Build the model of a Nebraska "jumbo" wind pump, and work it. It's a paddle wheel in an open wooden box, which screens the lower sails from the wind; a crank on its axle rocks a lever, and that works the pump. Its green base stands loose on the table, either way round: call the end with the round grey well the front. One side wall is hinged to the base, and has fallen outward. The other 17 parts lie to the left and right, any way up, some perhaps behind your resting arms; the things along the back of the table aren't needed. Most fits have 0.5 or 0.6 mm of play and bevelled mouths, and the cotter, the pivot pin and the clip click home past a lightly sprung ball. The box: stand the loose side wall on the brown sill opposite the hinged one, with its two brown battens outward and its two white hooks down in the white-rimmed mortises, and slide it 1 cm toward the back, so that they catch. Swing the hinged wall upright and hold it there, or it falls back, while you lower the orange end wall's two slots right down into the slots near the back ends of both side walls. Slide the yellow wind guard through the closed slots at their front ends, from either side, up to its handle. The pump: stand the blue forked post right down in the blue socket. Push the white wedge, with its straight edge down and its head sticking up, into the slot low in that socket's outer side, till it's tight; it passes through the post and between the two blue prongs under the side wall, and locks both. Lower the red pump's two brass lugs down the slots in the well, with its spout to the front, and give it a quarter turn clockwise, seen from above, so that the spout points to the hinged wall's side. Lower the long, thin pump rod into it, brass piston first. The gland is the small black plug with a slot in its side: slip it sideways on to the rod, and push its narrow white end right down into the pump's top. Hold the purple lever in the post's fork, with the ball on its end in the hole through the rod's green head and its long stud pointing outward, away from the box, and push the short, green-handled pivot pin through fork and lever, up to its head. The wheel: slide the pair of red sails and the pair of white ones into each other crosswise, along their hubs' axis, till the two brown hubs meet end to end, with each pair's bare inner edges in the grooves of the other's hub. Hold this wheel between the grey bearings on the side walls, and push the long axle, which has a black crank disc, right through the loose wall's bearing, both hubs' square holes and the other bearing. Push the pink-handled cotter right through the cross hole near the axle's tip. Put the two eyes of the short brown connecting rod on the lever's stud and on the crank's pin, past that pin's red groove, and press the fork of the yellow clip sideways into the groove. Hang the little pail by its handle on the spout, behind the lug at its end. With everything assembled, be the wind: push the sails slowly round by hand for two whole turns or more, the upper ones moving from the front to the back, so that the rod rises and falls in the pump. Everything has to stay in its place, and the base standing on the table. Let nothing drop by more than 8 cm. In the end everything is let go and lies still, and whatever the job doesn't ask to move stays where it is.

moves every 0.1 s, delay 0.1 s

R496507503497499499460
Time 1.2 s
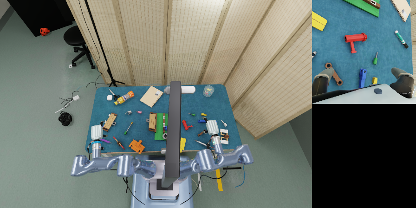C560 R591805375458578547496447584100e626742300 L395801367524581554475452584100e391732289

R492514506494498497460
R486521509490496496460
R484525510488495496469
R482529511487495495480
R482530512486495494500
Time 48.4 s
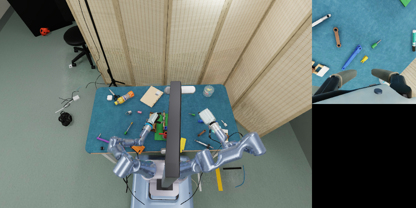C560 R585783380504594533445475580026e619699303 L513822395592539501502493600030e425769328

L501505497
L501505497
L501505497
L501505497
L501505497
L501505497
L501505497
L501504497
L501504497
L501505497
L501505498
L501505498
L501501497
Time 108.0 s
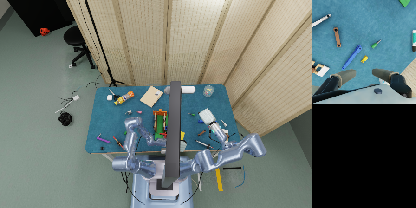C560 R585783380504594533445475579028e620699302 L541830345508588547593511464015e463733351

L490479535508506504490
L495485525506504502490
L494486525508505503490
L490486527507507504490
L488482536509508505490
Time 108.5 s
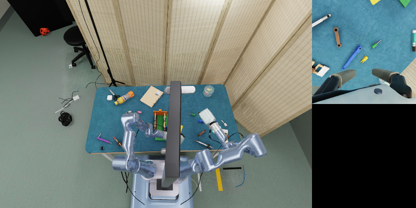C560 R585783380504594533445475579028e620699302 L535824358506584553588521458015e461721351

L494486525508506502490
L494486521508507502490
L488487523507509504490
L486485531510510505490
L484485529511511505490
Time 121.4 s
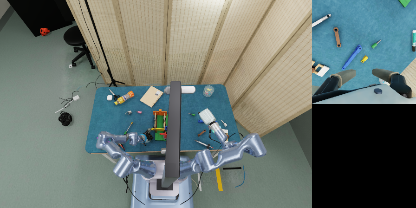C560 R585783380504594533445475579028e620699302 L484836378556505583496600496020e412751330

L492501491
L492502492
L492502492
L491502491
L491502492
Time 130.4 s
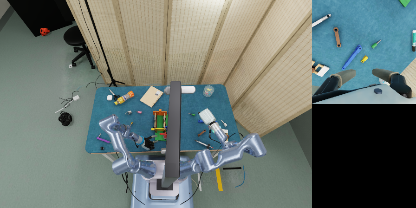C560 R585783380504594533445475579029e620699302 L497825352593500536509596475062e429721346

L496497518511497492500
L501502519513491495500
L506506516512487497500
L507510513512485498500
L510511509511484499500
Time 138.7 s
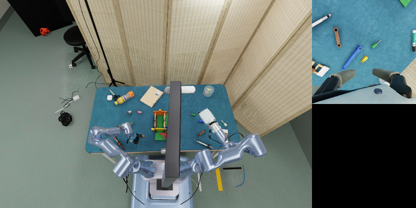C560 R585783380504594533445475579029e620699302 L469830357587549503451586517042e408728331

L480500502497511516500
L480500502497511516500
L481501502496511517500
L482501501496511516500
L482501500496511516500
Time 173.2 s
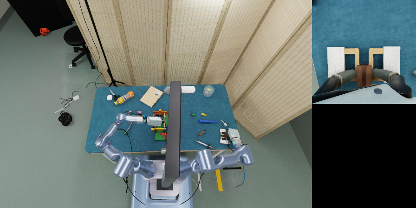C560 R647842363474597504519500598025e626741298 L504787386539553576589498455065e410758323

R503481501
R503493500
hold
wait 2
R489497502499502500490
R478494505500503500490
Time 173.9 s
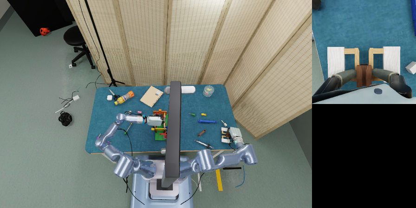C560 R648836363475597504519500598025e627734297 L504787386539553576589498455065e410758323

R468490508501505502490
R467489508501507501490
R471491507501506502490
R470492507501506502490
R469491508501506501490
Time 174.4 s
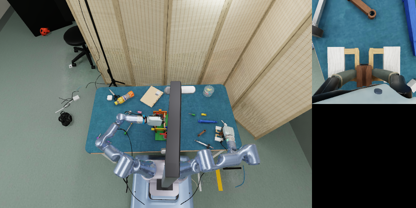C560 R632833365477597506527501596025e628730297 L504787386539553576589498455065e410758323

R464491509501506502490e500503502
R467492508501506501490e499508503
R463494508502507502490
R464495507501506502490
R463496508501505502490
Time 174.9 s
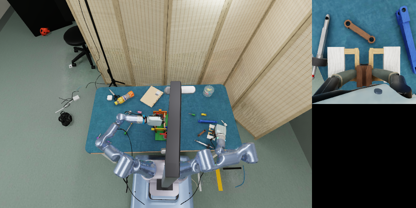C560 R614829368477597509536500593025e626734301 L504787386539553576589498455065e410758323

R464497507501506501490
R463498507501505501490
R463500506501505501490
R462501506501506501490e484542513
R462502505501506501490e481543511
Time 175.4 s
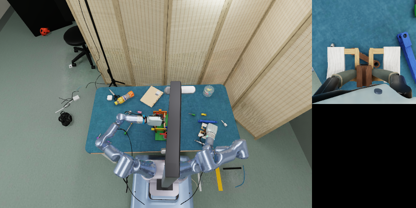C560 R599829370478597512544499590025e622746309 L504787386539553576589498455065e410758323

R462503505501506502490
R462504505500505502490
R464504505500505501490
R464505504501505500490e464540506
R463507504501505501490e460541501
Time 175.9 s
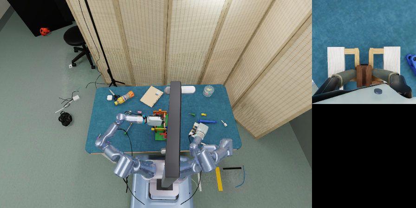C560 R582830372479597514552499586025e609765316 L504787386539553576589498455065e410758323

R463508504501506502490
R468506503500505501490
R471505502500504501490
R477505502500503500490e472515502
R481504502500502500490e477512500
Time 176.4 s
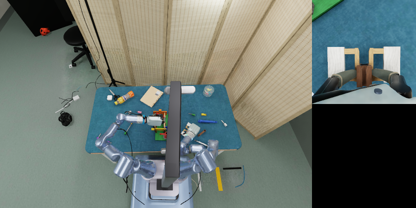C560 R565834373480597516559499581025e591779318 L504787386539553576589498455065e410758323

R488502501
R490502501500502500490
R492502501
R490502501
R492501501501501500490
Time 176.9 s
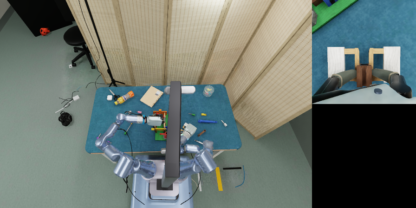C560 R560835373480596517561499580025e584782318 L504787386539553576589498455065e410758323

R492501501
R492501500500502500490
R494501500e492498507
R496501500e496497507
hold
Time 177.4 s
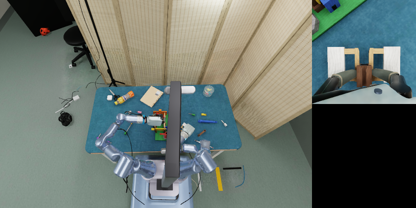C560 R557836373479596518563499578025e580783319 L504787386539553576589498455065e410758323

hold
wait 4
R500506500
R499512500
R497513499
R497511499
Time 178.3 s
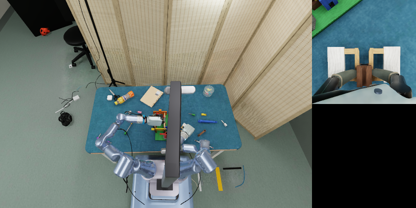C560 R557839374480596518563498578025e579783320 L504787386539553576589498455065e410758323

R498509500
R498506500
R498506499
R498507499e498498504
R498508499e498498504
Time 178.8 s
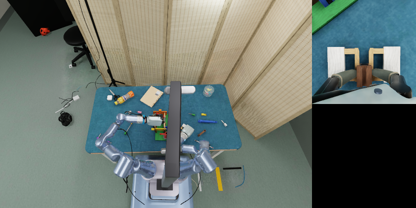C560 R557842374480596518563498578025e578783319 L504787386539553576589498455065e410758323

R499505500
R499503501
hold
hold
hold
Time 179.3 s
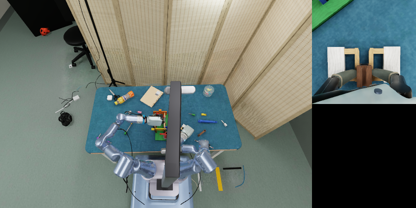C560 R557844374480596518563498578025e578783320 L504787386539553576589498455065e410758323

hold
R499500499499500500516
R499500499499500500516
R500500500500500500514
R500500500500500500505
hold
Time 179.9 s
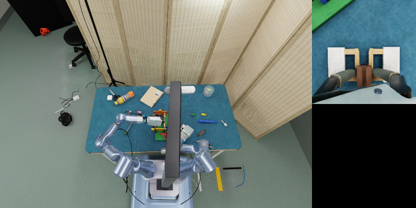C560 R556844374480597517562499578031e578783320 L504787386539553576589498455065e410758323

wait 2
R501493499
R503487497
R505479497
R507475496
R505484498
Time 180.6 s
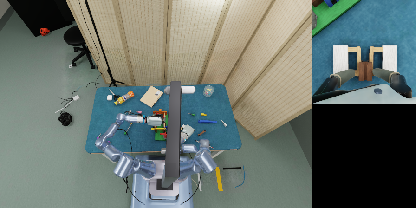C560 R557837372480597517562499578031e579782321 L504787386539553576589498455065e410758323

R503495500
hold
hold
R502495507500496500540
R503492513500492500540
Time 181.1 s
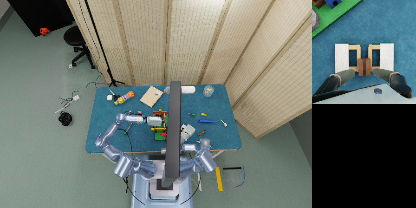C560 R558836372480597517562499579040e582780322 L504787386539553576589498455065e410758323

R504488520501487500529
R505486523500484500513
R506484525500483499507e536481497
R507484525500482500500e537480492
R506485525501482501500
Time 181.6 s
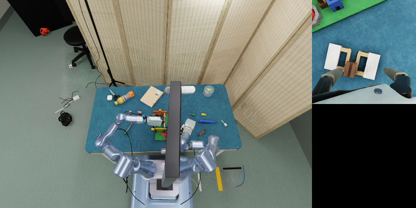C560 R559829384476597510536499593074e596771324 L504787386539553576589498455065e410758323

R507486523500482500500
R505488520500482500500
R506489518500482500500e530472487
R505492514500481500500e527473484
R505493513500482501500
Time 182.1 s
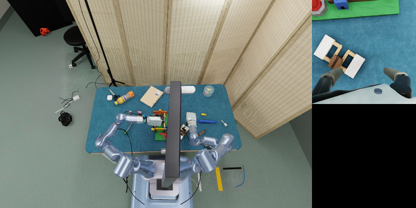C560 R561823394474597502504499600074e612756320 L504787386539553576589498455065e410758323

R505496509500482500500
R505498507500482499500
R504501502500481499500
R503502500500481500500
R503505496500481500500
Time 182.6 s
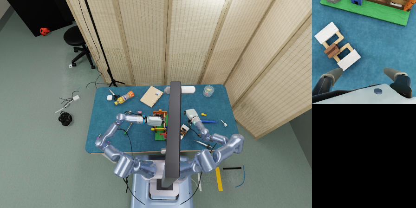C560 R562823396475597494475499597074e619746316 L504787386539553576589498455065e410758323

R503507495500481499500e505499489
R502509491499481500500e503508487
R502511489500481499500
R499512486499482501500
R498512486499483501500
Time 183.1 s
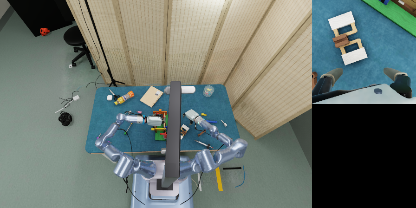C560 R563827393479597486444500583074e621749310 L504787386539553576589498455065e410758323

R498508491500489501500
R498506492500492501500
R498506492500492500500
R500506493499493500500
R499506494499493501500e495511500
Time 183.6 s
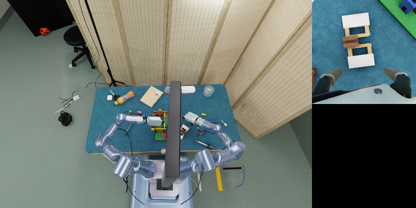C560 R563831388482597482429500571074e619755308 L504787386539553576589498455065e410758323

R499503497500496501500e496509499
R498503496500496500500
R499504495500495500500
R499505494500494500500
R498503496500496501500
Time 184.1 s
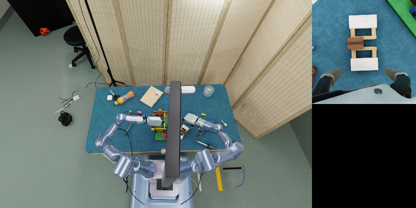C560 R563833386484597480423501564074e618757309 L504787386539553576589498455065e410758323

R498500499
hold
hold
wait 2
R500510499
R500518499
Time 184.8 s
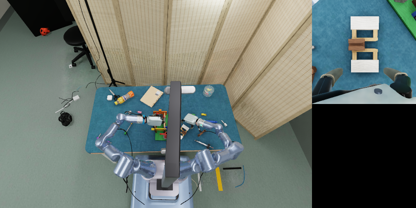C560 R563835385484597480422500562074e616759309 L504787386539553576589498455065e410758323

R498520498
R498515499
R498509499
R499507499
R498507499
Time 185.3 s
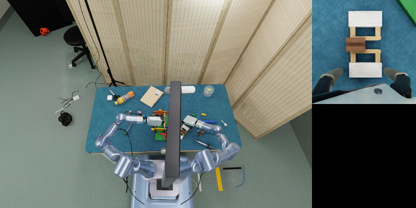C560 R562841385484597480422500562074e613764309 L504787386539553576589498455065e410758323

R498508498
R498507498
R499507498
R499508498
R499506499
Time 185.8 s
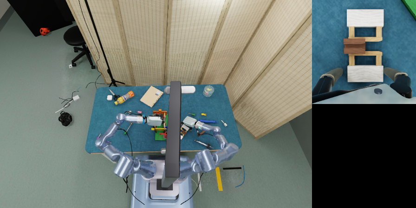C560 R562845384484597480422500562074e612766309 L504787386539553576589498455065e410758323

R499503499500500500460
R499500500500500499460
R499500500500500499460
R501501499500500500460
R502501499500500500460
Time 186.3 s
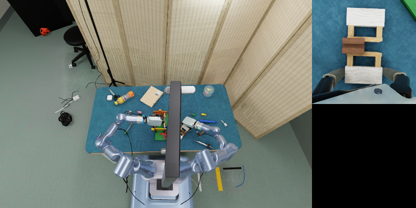C560 R561846384484597480422500562065e611766309 L504787386539553576589498455065e410758323

hold
hold
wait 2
R500494500
R500488500
R502480501
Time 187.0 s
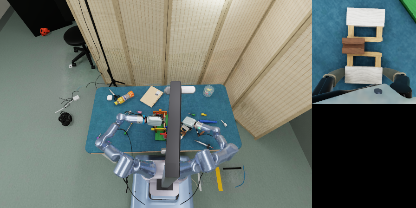C560 R561844384483596480422499562065e612766309 L504787386539553576589498455065e410758323

R503475500
R503484500
R503496500
R501502499
R501501500
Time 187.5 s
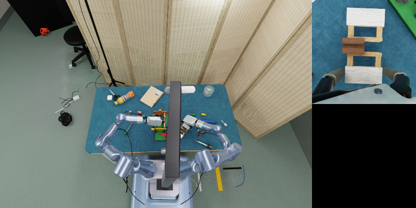C560 R561837384483597480422499562065e616760309 L504787386539553576589498455065e410758323

hold
R493491501
R485482503
R475472505500497499490
R471467506500495498490
R467461507501491498490
R467460507500488497490
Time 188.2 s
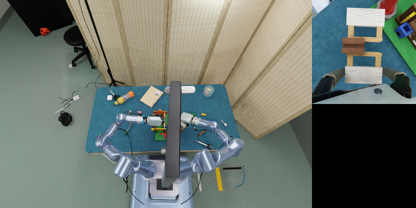C560 R550825385484596478419500559065e618751314 L504787386539553576589498455065e410758323

R465459508500487498490
R464459508500487498490e486471533
R466462506500490498490
R469463507501493498490
R474470505501497499490
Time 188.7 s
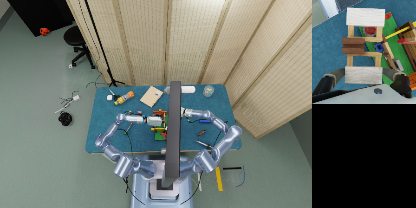C560 R533805388491596474410503543065e613737329 L504787386539553576589498455065e410758323

R479476505
R490488503
R497496502
hold
hold
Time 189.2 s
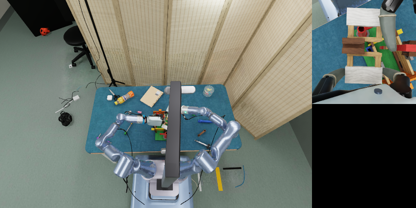C560 R526797389492596474409503542065e609729334 L504787386539553576589498455065e410758323

hold
R499500501498500501490
R498500502497501502490
R491500505
R487500506
R487500505
R493501503
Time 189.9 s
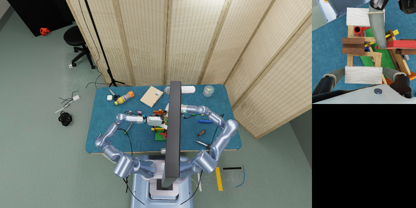C560 R522797391490595472409503542065e607730336 L504787386539553576589498455065e410758323

R495501503
R494501504
R493500504
R493500503
R493501504
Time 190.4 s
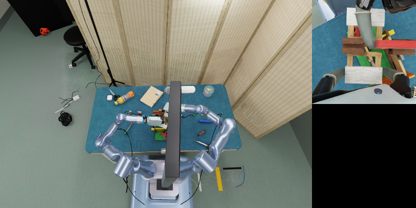C560 R520797392490595472409503542065e605730338 L504787386539553576589498455065e410758323

R494501503
R497500501
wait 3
R498501501
R496501501
R494500503
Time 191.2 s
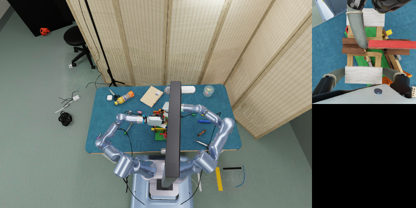C560 R517798393490595472409503542065e603730339 L504787386539553576589498455065e410758323

R493500504
R495500503
R495501502
R494501503
R495500503
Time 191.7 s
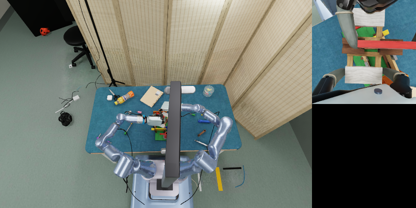C560 R515798394490596472409503542065e601730341 L504787386539553576589498455065e410758323

R498500502
hold
hold
hold
R497500502
R494500503500500499490
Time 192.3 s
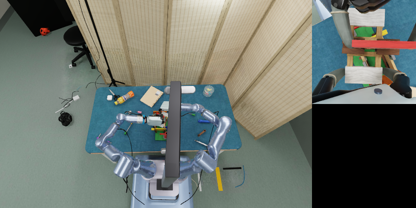C560 R514798395490595472409503542065e600730342 L504787386539553576589498455065e410758323

R492500504
R492501504
R494501503
R495500503
R494500503
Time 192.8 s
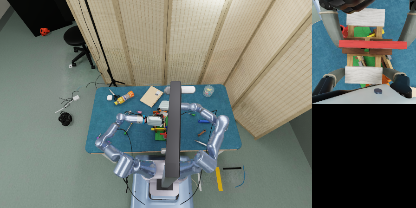C560 R511798397491596472409504542065e597730344 L504788386538553576590498456065e410758323

R494500503
R495499502 L502499498
R496499500 L503498497
R497498500 L503498496
R497498500 L503498496
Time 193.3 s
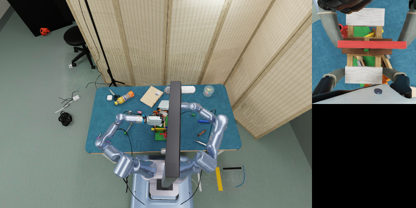C560 R510798397492596472409505542065e596730344 L503788387537553576590499457065e410758323

R497498500 L503498496
R497498500 L503498496
R497498500 L503498496
R497498500 L503498496
R497498500 L503498496
R497498500 L503498496
R497498500 L503498496
R497498500 L503498496
R497498500 L503498496
R495499502500499501490 L503498496
R492500504 L503498496
R492500503 L504498496
R494499501 L505497494
R495498500 L506496493
R496498500 L506496493
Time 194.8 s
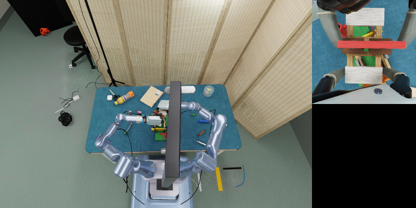C560 R509799398492596472409505541065e594731345 L502789388536553577591499458065e410758323

R496498500 L506496493
R495498500 L506496493
R495498500 L506496493
R496498500 L506496493
R496498500 L506496493
R496498500 L506496493
R496498500 L506496493
R496498500 L506496493
R496498500 L506496493
R496498500 L506496493
R494499502500499501490 L506496493
R492500504 L506496493
R492500503 L506496492
R494499501 L507495491500503499490
R495498501 L508494490499503498490
R495498501 L508494491500503498490
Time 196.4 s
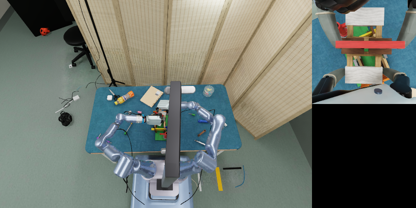C560 R508800399493596472409505540065e593732346 L502789388535553577591500459065e410758323

R496498501 L508494491500503498490
R498499501 L505496494
R498499501 L505496494
R498499501 L505496494
R498499501 L505496494
R498499501 L505496494
R498499501 L505496494
R498499501 L505496494
R498498501 L505496494
R498498501 L505496494
R498499501 L505496494
R498499501501500500516 L505496494
R498499501501500500516 L505496494
